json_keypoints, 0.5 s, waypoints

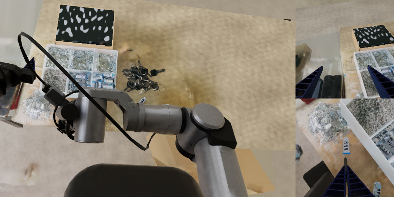R 301 129 16, 18 34 -92, 82 -56 -5, 6. L 437 288 147, 83 -10 -55, -13 -99 -2, 103. Camera 150 9 857, 26 -14 -96, 4 -99 16
{"right": {"points": [280.1, 87.8, 126.4, 290.8, 136.1, 16.4, 311.9, 121.7, 15.0]}, "left": {"points": [337.1, 299.7, 213.0, 428.6, 226.6, 146.1, 444.7, 348.9, 148.1]}}

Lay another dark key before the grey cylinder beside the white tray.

{"right": {"points": [281.4, 87.1, 126.4, 287.9, 137.4, 16.1, 318.5, 116.5, 14.6]}, "left": {"points": [337.2, 299.8, 213.0, 428.6, 226.7, 146.0, 444.7, 349.0, 148.0]}}
